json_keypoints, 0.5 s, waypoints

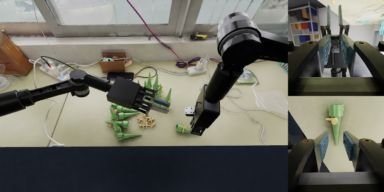R 289 -197 60, -3 -8 -100, 95 -30 0, 29. L 334 -76 146, -32 -94 -15, 95 -32 3, 19. Base. Head 0 56. Camera 109 2 543, 57 0 -82, -1 -100 0
{"right": {"points": [292.5, -188.0, 179.7, 266.0, -189.7, 60.2, 312.7, -204.6, 60.1]}, "left": {"points": [371.5, 36.9, 163.8, 352.2, -81.9, 146.8, 314.9, -69.2, 145.7]}, "base": [0.0, 0.0, 0.000], "head": [0.000, 0.970]}

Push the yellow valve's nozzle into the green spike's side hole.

{"right": {"points": [293.8, -209.5, 226.6, 267.3, -211.1, 106.9, 314.8, -226.4, 107.0]}, "left": {"points": [371.5, 37.0, 163.7, 352.9, -82.1, 146.6, 314.4, -69.0, 145.5]}, "head": [0.000, 0.968]}
